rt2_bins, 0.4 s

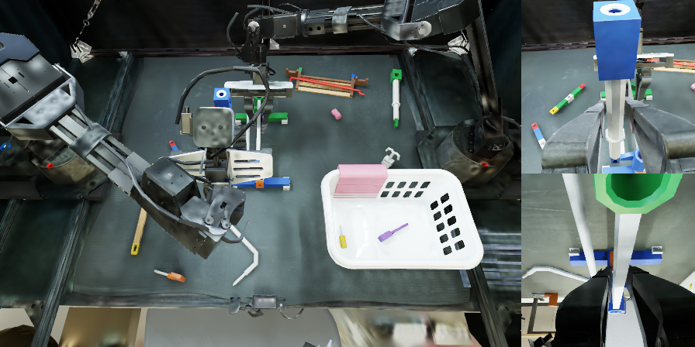R 55 18 84, -50 2 -87, 0 -100 -2, 8. L -69 64 248, 97 0 -26, 1 -100 2, 14. Camera -399 -5 674, 50 2 -87, 1 -100 -2

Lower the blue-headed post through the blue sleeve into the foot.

0 128 129 128 128 128 128 255 128 128 128 128 128 128 255
